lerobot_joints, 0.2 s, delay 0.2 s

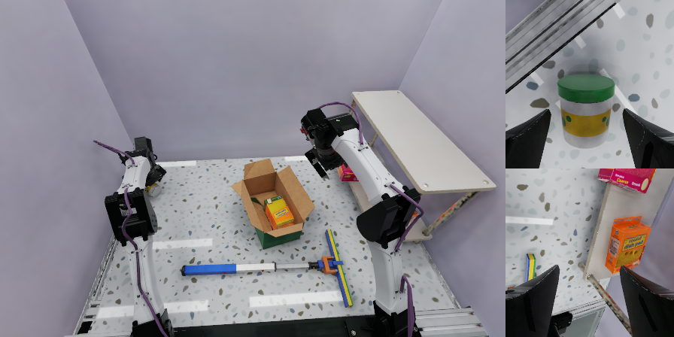R joints 20 127 142 -90 30 -4, 430 -248 234, 37 -40 -84, 23 -84 50, 66. L joints 13 148 137 -52 -19 -38, 556 468 48, 34 42 -85, 81 -58 4, 81. Camera -89 68 812, 68 -4 -73, -6 -100 0
{"right_j1.pos": 20.0, "right_j2.pos": 126.6, "right_j3.pos": 141.5, "right_j4.pos": -89.6, "right_j5.pos": 29.9, "right_j6.pos": -4.3, "right_grip.pos": 76, "left_j1.pos": 12.6, "left_j2.pos": 147.8, "left_j3.pos": 136.8, "left_j4.pos": -52.2, "left_j5.pos": -19.4, "left_j6.pos": -37.6, "left_grip.pos": 93}

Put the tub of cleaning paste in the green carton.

{"right_j1.pos": 20.0, "right_j2.pos": 126.6, "right_j3.pos": 141.5, "right_j4.pos": -89.6, "right_j5.pos": 29.9, "right_j6.pos": -4.3, "right_grip.pos": 76, "left_j1.pos": 13.4, "left_j2.pos": 150.9, "left_j3.pos": 139.9, "left_j4.pos": -52.8, "left_j5.pos": -17.7, "left_j6.pos": -35.8, "left_grip.pos": 94}
